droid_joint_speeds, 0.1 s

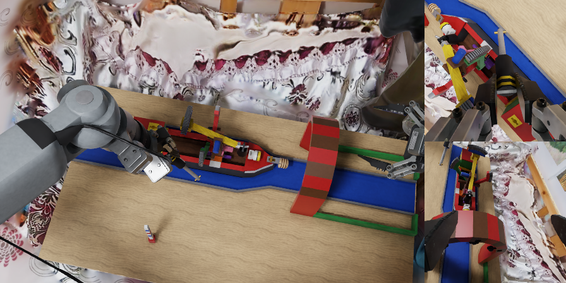R joints 70 4 -97 106 54 -3 -49, 492 -212 470, 47 73 -50, 86 -26 43, 91. L joints -49 -35 84 -101 -14 -13 59, 492 151 322, 17 -35 -92, -56 73 -39, 19. Camera 106 59 1290, 40 1 -92, 3 -100 0

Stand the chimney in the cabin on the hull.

[0.00, 0.00, 0.00, 0.00, 0.00, 0.00, 0.00, 0.09, 0.05, -0.14, -0.23, 0.28, 0.45, -0.47, 0.19, 1.00]
